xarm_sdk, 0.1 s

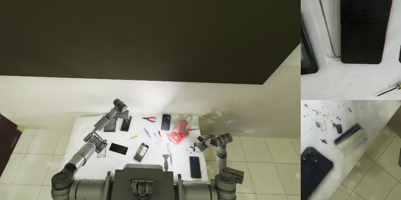R 379 -414 197, 32 3 -95, 62 -77 18, 80. L 605 234 103, 1 -2 -100, -11 -99 1, 80. Camera -80 -19 1435, 57 0 -82, 3 -100 2
right.set_servo_cartesian([379.3, -414.1, 196.6, 169.0, -15.0, 41.7])
right.set_gripper_position(850)
left.set_servo_cartesian([605.2, 233.9, 102.7, 179.2, -0.9, -6.0])
left.set_gripper_position(849)

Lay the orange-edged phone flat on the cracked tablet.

right.set_servo_cartesian([379.4, -414.2, 196.6, 169.0, -14.9, 41.7])
left.set_servo_cartesian([621.8, 212.9, 74.9, 179.4, -0.4, -6.6])
